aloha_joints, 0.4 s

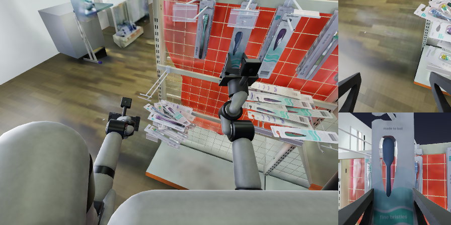R joints 22 -4 -8 -129 -13 -10 0, 568 -152 1042, 87 -3 49, -4 -100 1, 46. L joints 5 14 -1 -98 0 41 0, 598 272 695, 75 12 -66, -3 -98 -21, 89. Torso joints 707. Base. Camera 62 60 1305, 69 0 -72, 1 -100 0
[0.082, 0.248, -0.014, -1.702, 0.002, 0.709, 0.001, 0.99, 0.387, -0.066, -0.143, -2.248, -0.231, -0.168, 0.004, 0.51, 0.707, 0.000, 0.000, 0.000]

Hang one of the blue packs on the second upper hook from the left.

[0.082, 0.248, -0.014, -1.702, 0.002, 0.709, 0.001, 0.99, 0.373, -0.076, -0.133, -2.217, -0.220, -0.185, 0.004, 0.46, 0.707, 0.000, 0.000, 0.000]
